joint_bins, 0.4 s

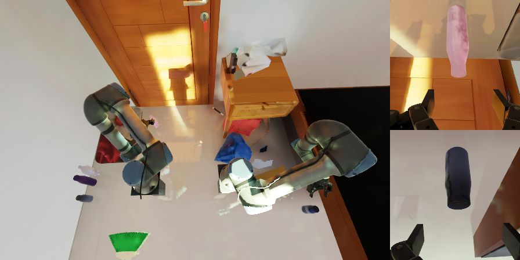R joints -160 -149 -103 -36 48 -63, -113 -862 212, -71 -3 -71, 0 -100 4, 88. L joints -52 -160 -135 65 62 206, 525 343 254, 74 -1 -68, 0 100 -2, 69. Camera -196 -46 1429, 46 0 -89, -4 -100 -2

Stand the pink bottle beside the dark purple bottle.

128 128 128 128 128 128 255 113 113 159 117 138 116 204
